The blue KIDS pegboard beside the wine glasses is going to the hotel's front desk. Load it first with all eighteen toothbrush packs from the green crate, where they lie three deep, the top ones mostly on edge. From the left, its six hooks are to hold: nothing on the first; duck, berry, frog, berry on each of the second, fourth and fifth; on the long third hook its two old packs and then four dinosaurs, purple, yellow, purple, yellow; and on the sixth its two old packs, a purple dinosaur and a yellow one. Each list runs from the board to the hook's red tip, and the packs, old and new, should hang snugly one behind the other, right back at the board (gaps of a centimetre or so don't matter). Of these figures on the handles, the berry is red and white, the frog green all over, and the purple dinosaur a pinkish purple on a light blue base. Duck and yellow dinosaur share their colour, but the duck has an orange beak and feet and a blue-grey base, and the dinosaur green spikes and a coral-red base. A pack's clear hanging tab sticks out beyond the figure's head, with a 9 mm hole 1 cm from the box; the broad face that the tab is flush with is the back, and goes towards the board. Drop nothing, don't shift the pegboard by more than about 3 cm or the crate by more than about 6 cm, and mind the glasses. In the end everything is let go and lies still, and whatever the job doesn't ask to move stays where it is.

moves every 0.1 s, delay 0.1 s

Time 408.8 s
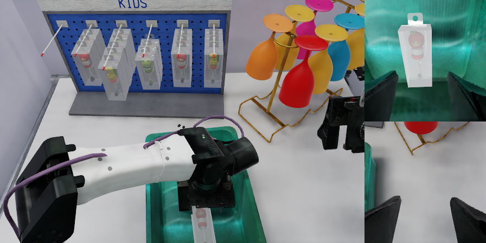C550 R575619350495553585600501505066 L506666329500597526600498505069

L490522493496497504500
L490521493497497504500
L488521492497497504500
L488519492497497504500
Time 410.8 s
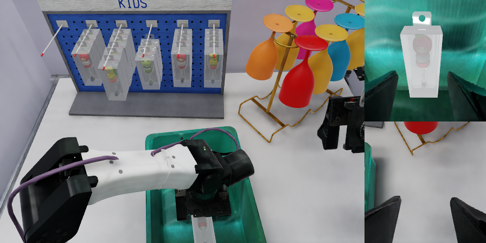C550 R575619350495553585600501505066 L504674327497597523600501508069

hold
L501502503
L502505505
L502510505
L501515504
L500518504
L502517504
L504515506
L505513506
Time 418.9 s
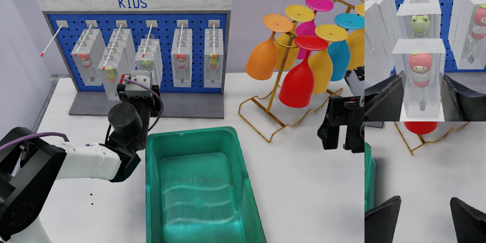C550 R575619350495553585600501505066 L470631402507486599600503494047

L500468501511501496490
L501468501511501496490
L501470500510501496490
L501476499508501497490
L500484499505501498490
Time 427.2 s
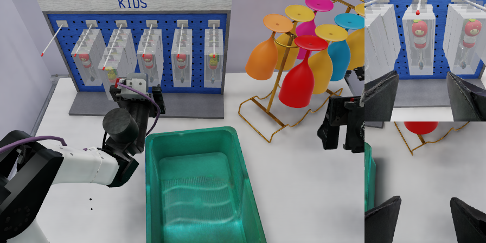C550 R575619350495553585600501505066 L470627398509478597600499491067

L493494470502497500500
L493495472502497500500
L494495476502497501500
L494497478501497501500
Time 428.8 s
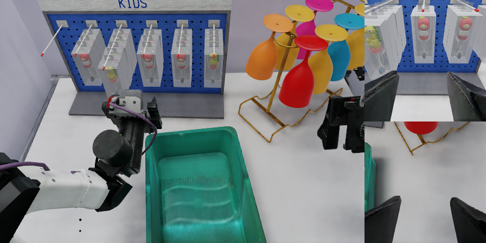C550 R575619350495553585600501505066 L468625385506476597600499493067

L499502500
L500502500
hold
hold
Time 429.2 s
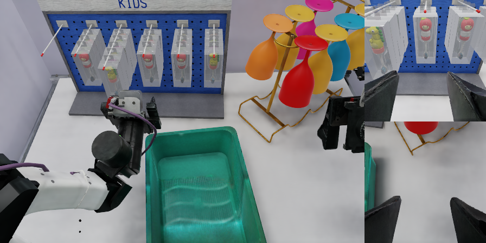C550 R575619350495553585600501505066 L468625385506476597600500494067

hold
hold
hold
hold
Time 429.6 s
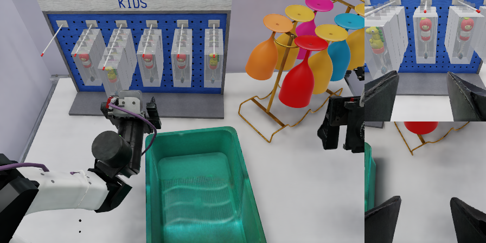C550 R575619350495553585600501505066 L468625385506476597600500494067

hold
hold
hold
hold
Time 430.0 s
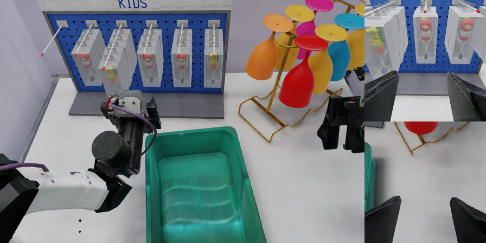C550 R575619350495553585600501505066 L468625385506476597600500494067

hold
hold
hold
hold
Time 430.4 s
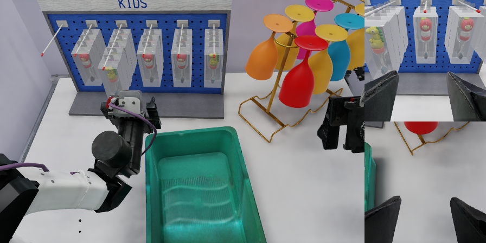C550 R575619350495553585600501505066 L468625385506476597600500494067

done
